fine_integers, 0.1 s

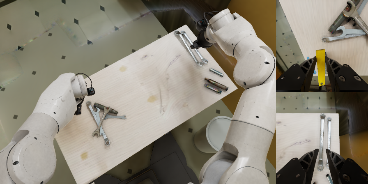R 465 -574 89, 29 0 -96, 0 -100 0, 24. L 533 58 75, 18 13 -97, -96 25 -15, 22. Camera 158 -44 972, 28 -17 -95, -53 -85 0
46530,-57378,8903,31046,-7,4639,2357,53293,5842,7530,-18004,22931,-196,2228

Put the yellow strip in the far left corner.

46544,-57383,8887,31036,-18,4643,2401,58063,8182,6113,-19434,20725,-609,0
